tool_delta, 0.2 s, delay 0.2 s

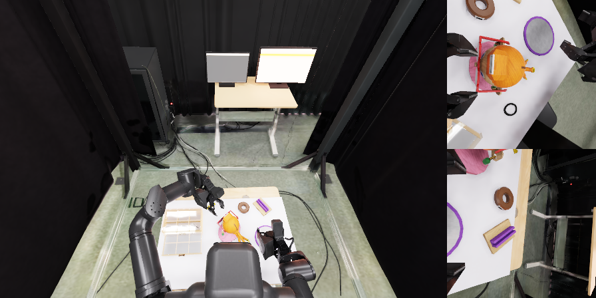R 262 1059 414, -11 57 82, 99 -3 15, 105. L -5 1026 487, 43 80 -42, -69 -1 -73, 50. Camera 1211, 2 73 68, 100 -2 0

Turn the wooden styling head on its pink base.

L516483509497506505501
